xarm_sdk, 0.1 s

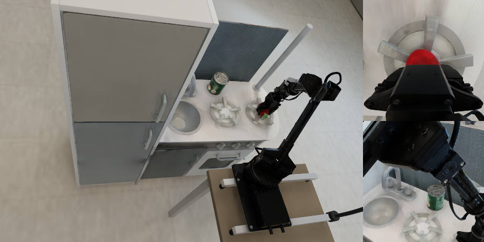R 309 -203 41, -2 1 -100, 3 -100 -1, 44. Camera -205 501 898, 45 -32 -83, -15 -95 28
arm.set_servo_cartesian([308.7, -202.9, 40.8, -179.3, 1.2, 1.9])
arm.set_gripper_position(707)

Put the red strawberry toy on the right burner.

arm.set_servo_cartesian([308.3, -203.6, 40.8, -179.3, 1.2, 1.9])
arm.set_gripper_position(850)
